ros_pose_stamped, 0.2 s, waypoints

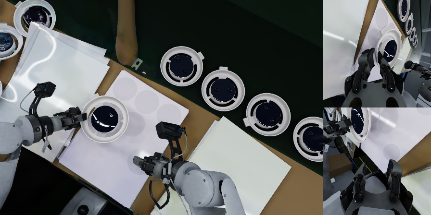R 237 73 127, -7 68 -73, 35 -66 -66, 60. L 255 310 91, 62 -35 -70, 33 -69 64, 6. Camera 233 14 954, 19 11 -98, 50 -86 0
right_pose: {position: {x: 0.2373, y: 0.0731, z: 0.1273}, orientation: {x: -0.912, y: -0.179, z: -0.035, w: 0.368}}
right_gripper: {position: 0.0598}
left_pose: {position: {x: 0.2551, y: 0.3098, z: 0.0905}, orientation: {x: 0.881, y: 0.272, z: 0.264, w: 0.283}}
left_gripper: {position: 0.0064}

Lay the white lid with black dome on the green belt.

right_pose: {position: {x: 0.2371, y: 0.0733, z: 0.1273}, orientation: {x: -0.912, y: -0.180, z: -0.035, w: 0.368}}
right_gripper: {position: 0.0602}
left_pose: {position: {x: 0.2840, y: 0.3302, z: 0.0980}, orientation: {x: 0.863, y: 0.320, z: 0.284, w: 0.268}}
left_gripper: {position: 0.0000}
